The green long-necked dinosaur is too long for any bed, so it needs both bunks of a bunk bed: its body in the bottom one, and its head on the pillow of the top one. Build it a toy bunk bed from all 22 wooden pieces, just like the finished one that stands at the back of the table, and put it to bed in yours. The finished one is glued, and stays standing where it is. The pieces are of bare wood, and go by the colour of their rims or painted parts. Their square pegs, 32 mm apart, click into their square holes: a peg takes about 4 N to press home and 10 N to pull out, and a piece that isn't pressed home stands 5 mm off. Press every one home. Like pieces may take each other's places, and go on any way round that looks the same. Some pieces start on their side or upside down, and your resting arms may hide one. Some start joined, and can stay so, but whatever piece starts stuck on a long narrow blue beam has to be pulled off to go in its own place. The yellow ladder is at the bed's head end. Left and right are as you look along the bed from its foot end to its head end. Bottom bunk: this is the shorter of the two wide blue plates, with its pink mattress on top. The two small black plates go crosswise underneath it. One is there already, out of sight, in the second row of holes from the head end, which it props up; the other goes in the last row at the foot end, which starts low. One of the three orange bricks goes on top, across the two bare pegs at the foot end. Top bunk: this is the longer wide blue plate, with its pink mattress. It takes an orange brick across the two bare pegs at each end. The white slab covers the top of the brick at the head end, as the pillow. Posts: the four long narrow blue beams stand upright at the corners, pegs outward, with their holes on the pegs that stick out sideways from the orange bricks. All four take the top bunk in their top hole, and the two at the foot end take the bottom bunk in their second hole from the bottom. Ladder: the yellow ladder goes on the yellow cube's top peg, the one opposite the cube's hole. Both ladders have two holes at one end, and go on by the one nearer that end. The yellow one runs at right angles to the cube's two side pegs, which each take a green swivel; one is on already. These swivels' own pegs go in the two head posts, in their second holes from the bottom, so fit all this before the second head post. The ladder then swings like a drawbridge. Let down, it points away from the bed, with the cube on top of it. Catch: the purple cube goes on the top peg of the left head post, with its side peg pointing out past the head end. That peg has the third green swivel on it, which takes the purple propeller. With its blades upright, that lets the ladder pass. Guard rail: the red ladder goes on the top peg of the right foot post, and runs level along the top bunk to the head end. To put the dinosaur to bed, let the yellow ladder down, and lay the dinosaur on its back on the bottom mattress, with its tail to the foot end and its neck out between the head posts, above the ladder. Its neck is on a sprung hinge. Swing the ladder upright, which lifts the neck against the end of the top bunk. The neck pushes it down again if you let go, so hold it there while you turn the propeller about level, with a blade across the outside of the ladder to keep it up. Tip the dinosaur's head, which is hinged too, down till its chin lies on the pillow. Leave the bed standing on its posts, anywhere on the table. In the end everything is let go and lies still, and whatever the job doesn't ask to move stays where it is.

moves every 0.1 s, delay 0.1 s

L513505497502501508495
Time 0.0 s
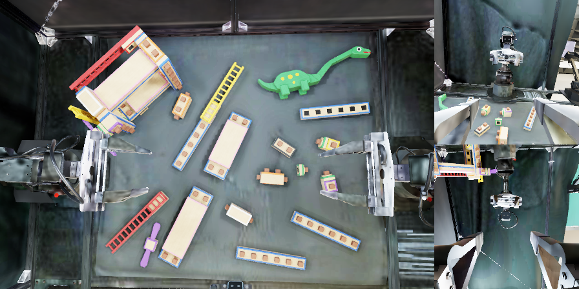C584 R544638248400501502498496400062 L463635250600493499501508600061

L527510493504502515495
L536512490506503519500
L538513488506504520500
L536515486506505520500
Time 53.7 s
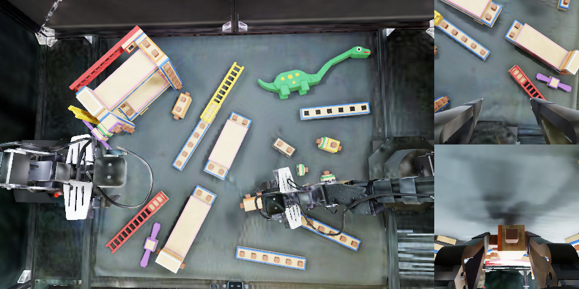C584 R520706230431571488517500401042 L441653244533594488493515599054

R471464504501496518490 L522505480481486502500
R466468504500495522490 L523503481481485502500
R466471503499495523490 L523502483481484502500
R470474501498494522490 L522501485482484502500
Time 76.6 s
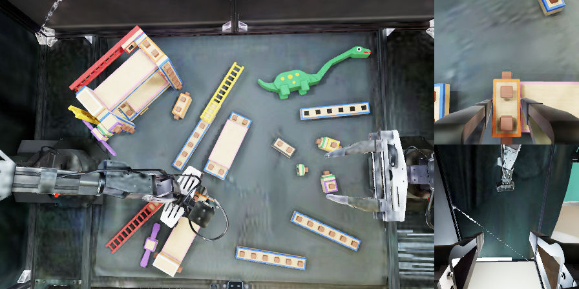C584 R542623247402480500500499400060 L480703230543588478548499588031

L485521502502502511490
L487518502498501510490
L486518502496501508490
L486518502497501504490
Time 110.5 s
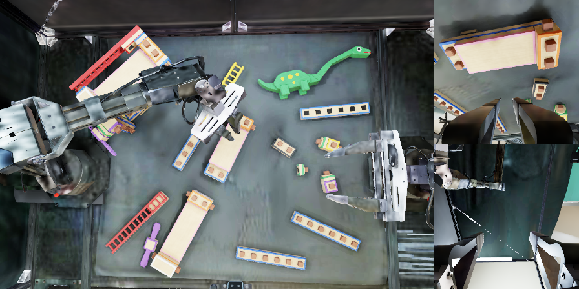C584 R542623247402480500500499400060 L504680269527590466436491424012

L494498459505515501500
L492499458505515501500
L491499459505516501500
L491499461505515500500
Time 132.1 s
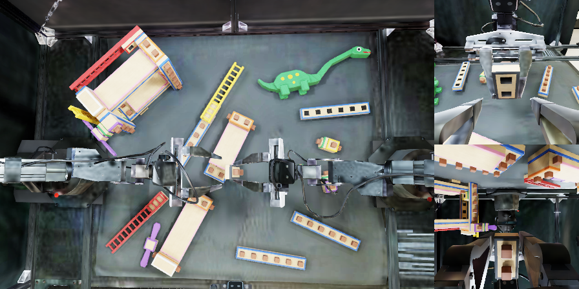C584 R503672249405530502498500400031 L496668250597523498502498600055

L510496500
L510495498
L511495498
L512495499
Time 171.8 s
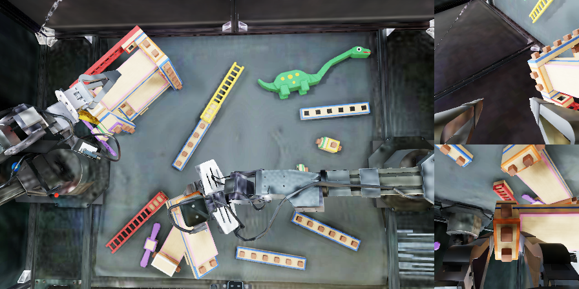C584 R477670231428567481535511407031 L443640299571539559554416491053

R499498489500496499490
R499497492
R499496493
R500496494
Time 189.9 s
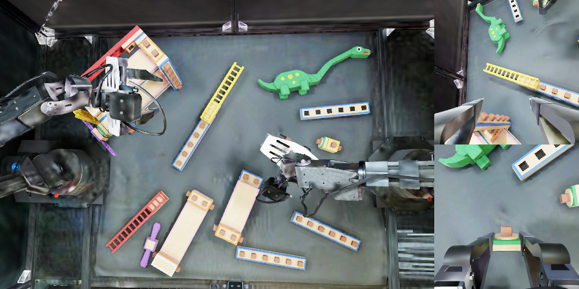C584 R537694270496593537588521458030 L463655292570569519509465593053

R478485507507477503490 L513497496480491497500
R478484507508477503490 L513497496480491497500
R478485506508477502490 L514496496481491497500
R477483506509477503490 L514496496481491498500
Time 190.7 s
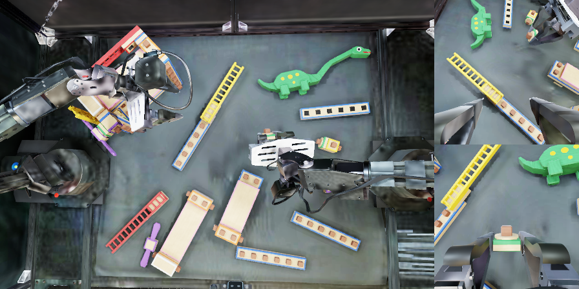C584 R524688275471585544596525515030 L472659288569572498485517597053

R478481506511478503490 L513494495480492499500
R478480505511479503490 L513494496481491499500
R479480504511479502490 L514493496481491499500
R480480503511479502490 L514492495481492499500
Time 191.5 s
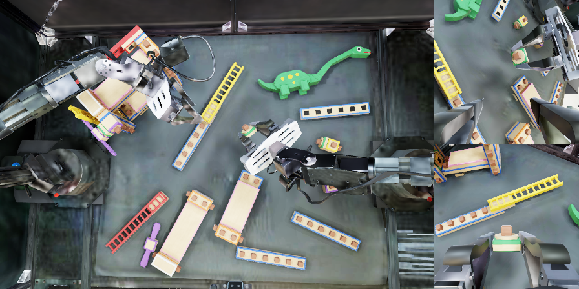C584 R510679277446573542572513568030 L483661282569568475461563567053

R481477499513479503490 L514491497481493501500
R482477498513480502490 L514490497481493501500
R484479498513481502490 L513489497482493501500
R488483498509487502490 L509489498489496499500
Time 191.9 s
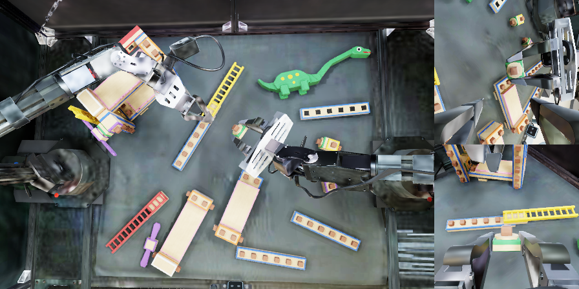C584 R504674277436566538552502585031 L488661281569564465452576544053

R493487500505494502490 L508491498494498498500
R497490501502498502490 L508492498497498498500
R497491500501499502490 L509493497497499498500
R497491500 L509493496498500498500
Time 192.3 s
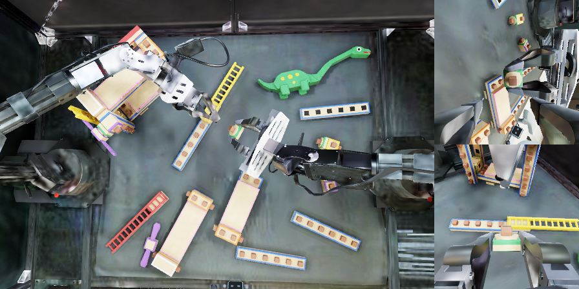C584 R503673276434565537548500587031 L490662281569562463449578535053

R497491500 L509492495499500497500
R497492500 L508492495499500497500
R498494500 L508491495499500497500
R499497500 L507491496
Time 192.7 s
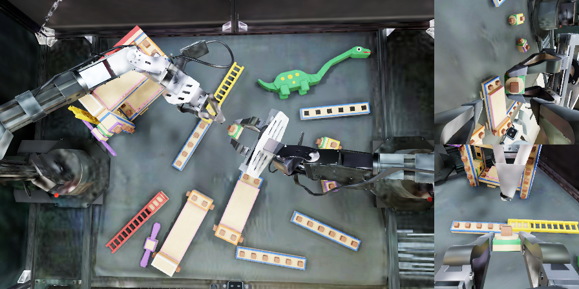C584 R502671276432564537548500588031 L493664279569561461448579531053

L505489497501501497500
L502488498501501497500
L502488498502501497500
L501488499502501497500
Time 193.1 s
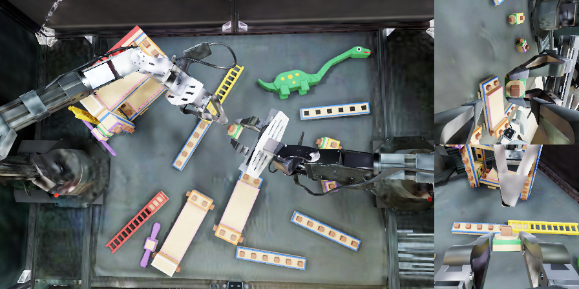C584 R502670276432564537548500588031 L494664279569561461447580529053

L501488499502501496500
L501489498502501497500
L500491499502501497500
L500493499
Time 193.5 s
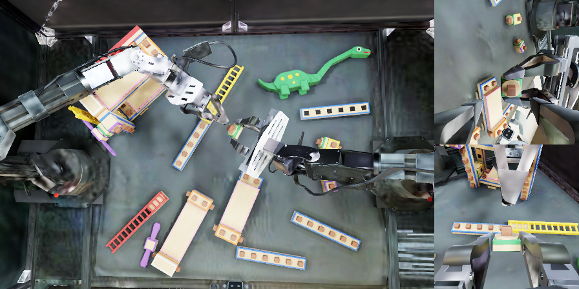C584 R502670277432564537548500588031 L494662279570560461449580531053

L500497499
hold
hold
hold
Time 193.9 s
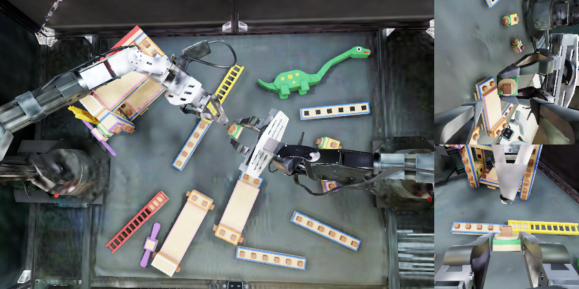C584 R502670277432564537548500588031 L494661279571559461450581531053

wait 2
L506506497
L511511493
L511511493
L510513494
L510514496
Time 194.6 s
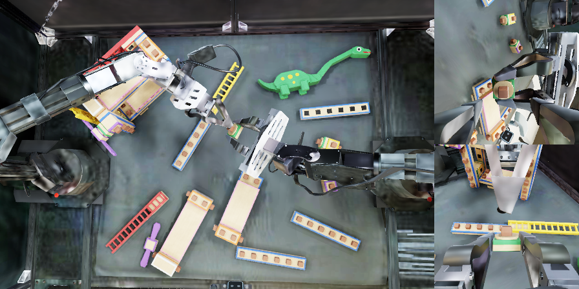C584 R502670277432564537548500588031 L497663276571558461451581532053

L510513496
L509512495
L506509497
L505508499
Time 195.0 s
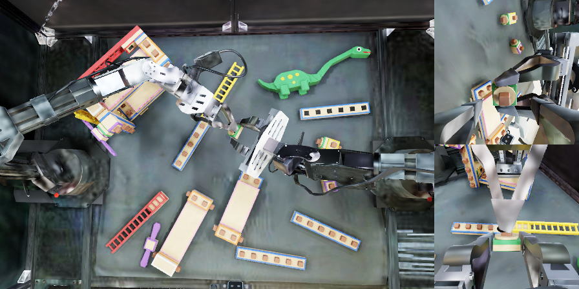C584 R502670277432564537548500588031 L500665275571559461451581532053

L506509499
L507509497
L507509497
L505507499
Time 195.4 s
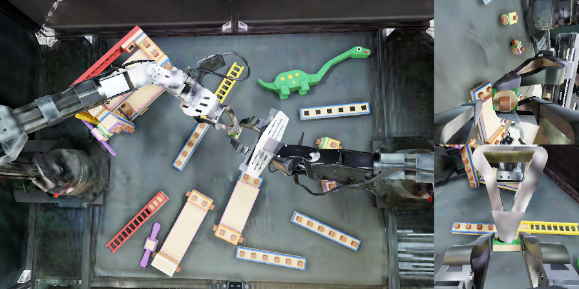C584 R502670277432564537548500588031 L502667274571559461451581532053

L503506500
L502504501
L502504501
L502504501
L501504500
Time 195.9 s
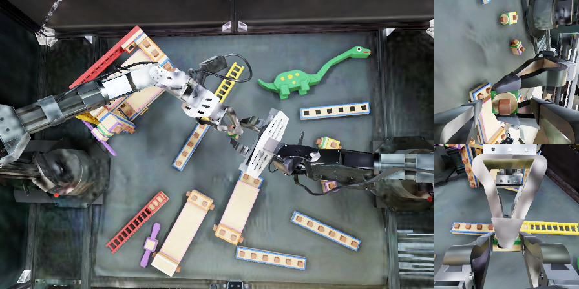C584 R502670277432564537548500588031 L503668274571559461451581532053

L501503500
L500501501500499500460
L500501501500499500460
L500501500500500500460
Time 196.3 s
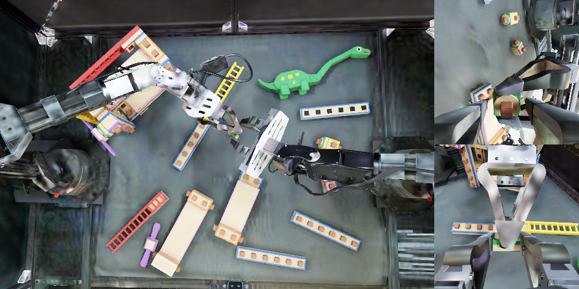C584 R502670277432564537548500588031 L503668274571559462450581531030

L499501500500500500471
L499500500500500500471
L499501500500500500471
hold
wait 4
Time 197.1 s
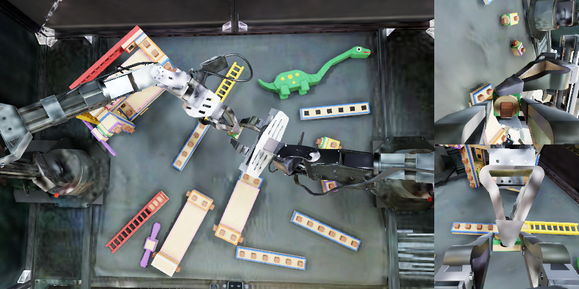C584 R502670277432564537548500588031 L503668274571559462450581531030

R500500500500500500524
R500500500500500500524
R500500500500500500520
hold
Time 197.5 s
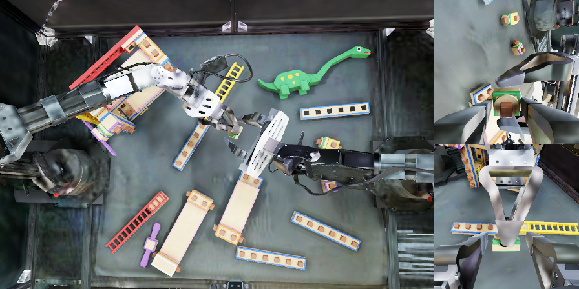C584 R502670277432564537548500588053 L503669274571559462450581531030

hold
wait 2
R509493495
R517485490
R523480486
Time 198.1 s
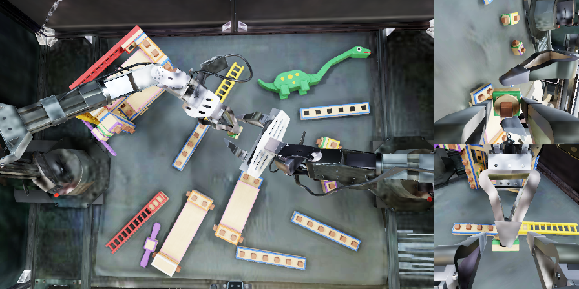C584 R504667276432563537549501587053 L503669274571559462450581532030

R525481481
R517490486
R509498492
R504505496
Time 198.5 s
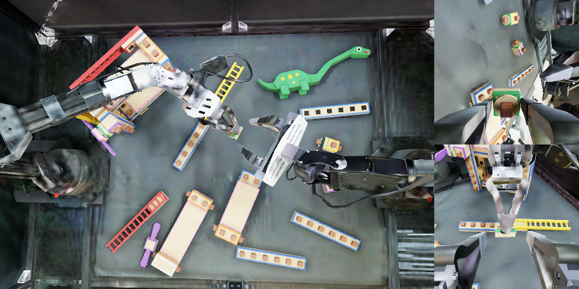C584 R510661273431562537549501587053 L503669274571559462450581532030

R503506497
R502505497
R502506497
R501504498
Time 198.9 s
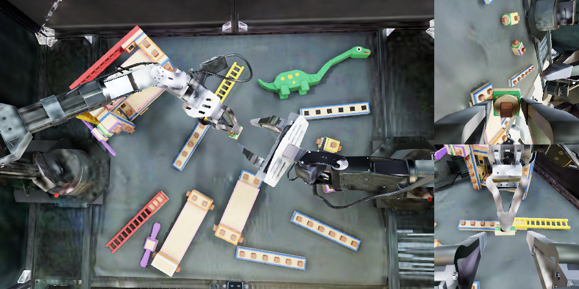C584 R510662272432563537548501587053 L503669274571559462450581531030

R500503498
R500502499
hold
hold
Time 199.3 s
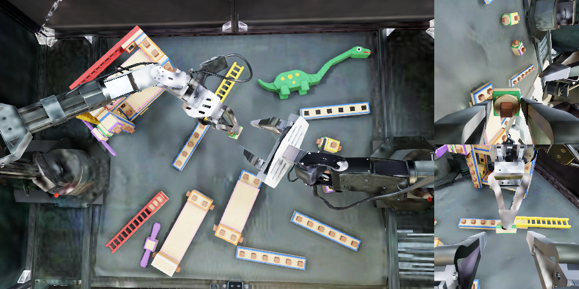C584 R511662272432563537548501588053 L503669274571559462450581531030

hold
R512492498495504501500 L501506497505506501490
R523482497490508504500 L502511496511513501490
R531474494486510506500 L502515495514517501490
R533473492484510507500 L502519496515518502490
R524482493488506504500 L502514498510512502490
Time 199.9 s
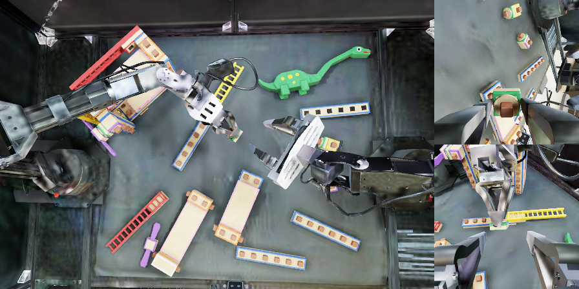C584 R518656271433565535555512582053 L502672273565564460455576548030

R524485491488506504500 L502514498510512502490
R528485489485507504500 L502516499511514502490
R523487491488505504500 L502513500509512501490
R524488488487504504500 L501514500509513502490
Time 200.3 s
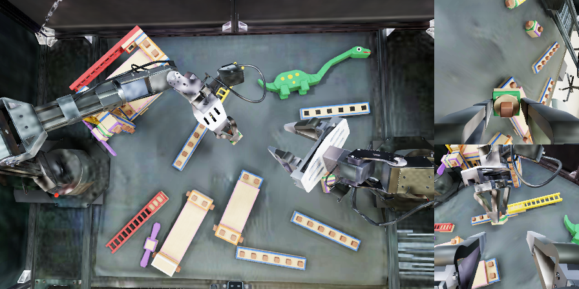C584 R529650268432567530561528574053 L502677272556572459463567565030

R528488485485505504500 L501515500511514502490
R523490488487504503500 L501513500509512502490
R523491485486503503500 L501513500509513502490
R527491481484503503500 L501515502510514502490
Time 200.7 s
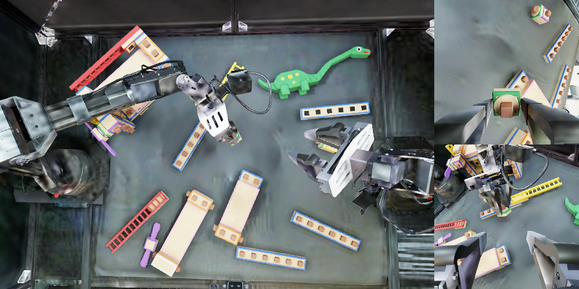C584 R537646264431568524562540568053 L502680272550577459470559575030

R523493484486502503500 L501513502509512501490
R524494482486501502500 L501513502509512501490
R526494479484501502500 L501514503510514502490
R523494482486501502500 L501513503509512502490
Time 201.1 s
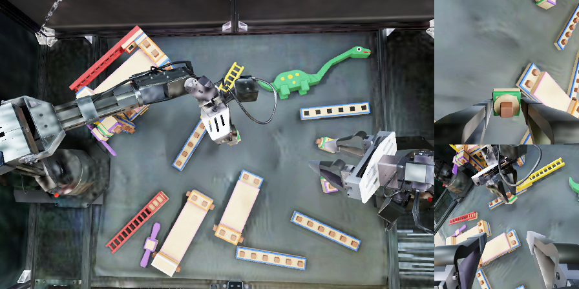C584 R547642258428569512561554558053 L502685273541583462483548586030

R523494479485499502500 L501513503509513502490
R526494476484498502500 L501514505510514502490
R523495479485499502500 L501513505508512502490
R513498488491500501500 L501513505509514503490
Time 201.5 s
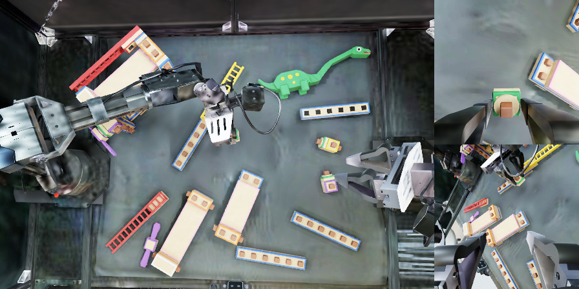C584 R557639250426567499558565550053 L501689274533588465496538592030

R503501496495501499500 L501515507511517504490
R499502499497502499500 L500516507513519504490
R498502500498502499500 L500517508513519504490
R497502500 L501516510513519504490
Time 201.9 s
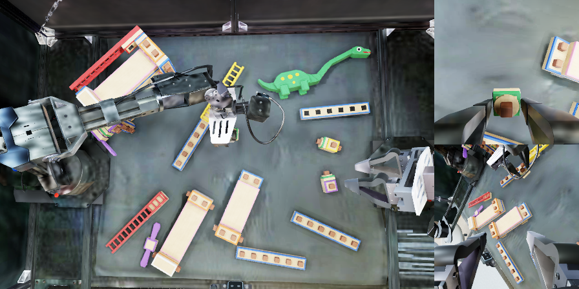C584 R558639249426567498558566548053 L501693276523593472515525596030

R497502499 L501516512513520505490
R497502499 L502515512513520505490
R498501499 L501514512513519505490
L502513514512519505490
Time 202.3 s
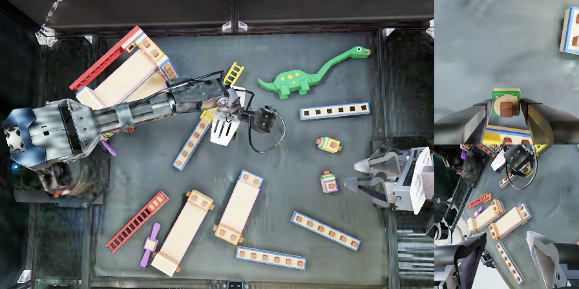C584 R558640249426567498559566547053 L501698280511598483536512592030

L502512515512519506490
L502515515512518507490
L503517515512518506490
L503512509509512504490
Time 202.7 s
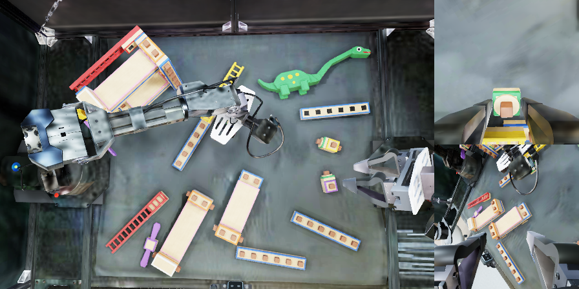C584 R558640249426567498559566547053 L501702285503600493554504584030

L502512506505506502490
L503512504502503501490
L503513503
L501513502
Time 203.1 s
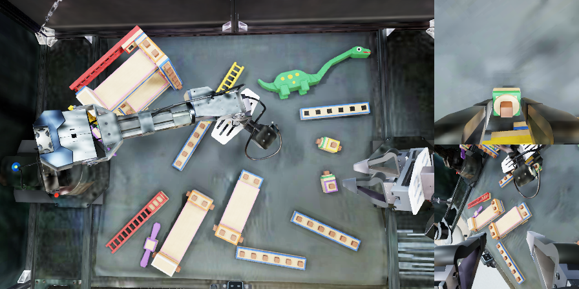C584 R558640249426567498559566547053 L501706286499600499561502579030

L501510503
L501511501
L499512501
L498513501
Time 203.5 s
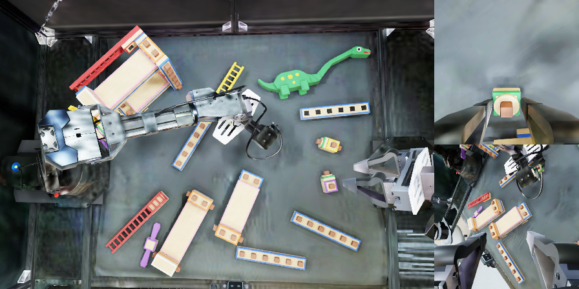C584 R558640249426567498559566547053 L502708287500600499561501579030

L497510501
L497507500
L497505501
L498505501
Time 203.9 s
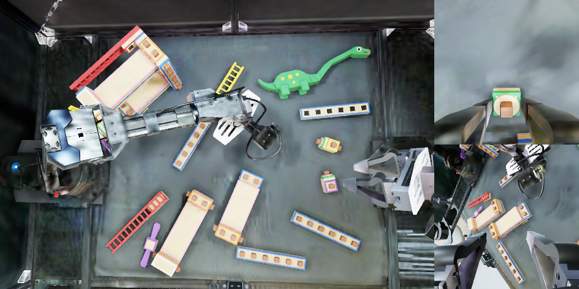C584 R558640249426567498559566547053 L502710287500600499561501579030

L498505501
L498504501
L498503501
L499502500
hold
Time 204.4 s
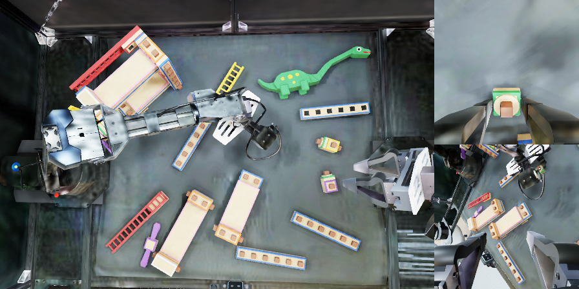C584 R558640249426567498559566547053 L502711287500600499561501579030

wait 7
R496503499494505497500 L499502499500500500524
R493506497489510494500 L499502499500500500524
R491508496487513492500 L499486500500500500520
R491508495487513492500 L502466501
R494505496491509494500 L504464501
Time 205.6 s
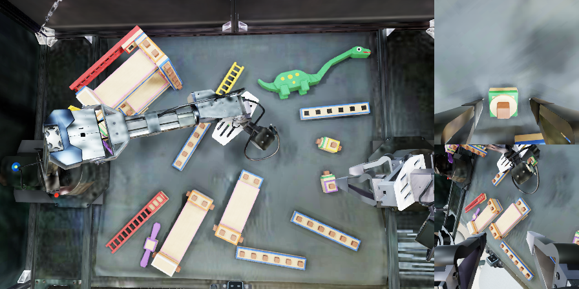C584 R555642247432573497570566527053 L500711286496600498561504579052

R494504497492509494500 L507455502501500496500
R493505496491511493500 L507449502501500496500
R494505496493510495500 L507455502501500496500
R494505495492511495500 L506468502501500496500
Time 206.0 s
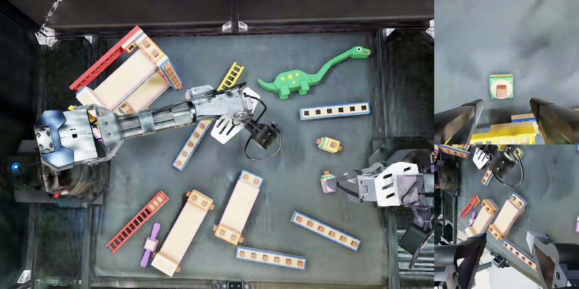C584 R553645246438578498578562511053 L501700286496600498561504579052

R492506494491513494500 L506480502501500496500
R490508492489516492500 L505484502501500496500
R490509491489517492500 L506484502501500496500
R491509491490517492500 L506484502501500496500
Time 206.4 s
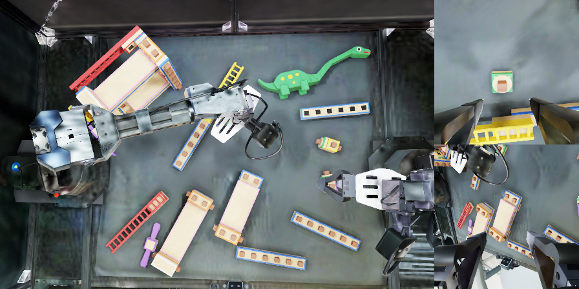C584 R550648244444583499583556491053 L501699286496600498561504579052

R491509491491517492500 L506484502501500496500
R491508490491517493500 L504488501501500497500
R490509488491518493500 L502493501
R491509487492518494500 L501496500
